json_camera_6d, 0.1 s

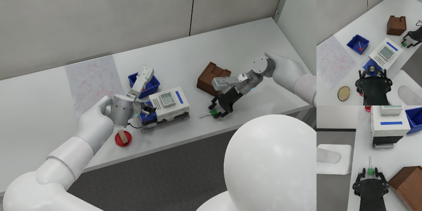R 225 20 1288, -60 60 53, -35 -79 50, 38. L -48 1 1191, 24 -7 97, 92 34 -21, 18. Camera 1119, 0 -54 -84
{"right": {"position": [0.225, 0.020, 1.288], "rotation": [-0.719, -0.111, -0.686, -0.353, -0.791, 0.499], "gripper": 0.038}, "left": {"position": [-0.048, 0.001, 1.191], "rotation": [0.310, -0.939, -0.145, 0.919, 0.336, -0.208], "gripper": 0.018}}

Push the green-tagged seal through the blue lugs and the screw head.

{"right": {"position": [0.225, 0.022, 1.291], "rotation": [-0.721, -0.113, -0.684, -0.350, -0.792, 0.500], "gripper": 0.038}, "left": {"position": [-0.050, 0.001, 1.190], "rotation": [0.418, -0.892, -0.171, 0.845, 0.451, -0.286], "gripper": 0.000}}
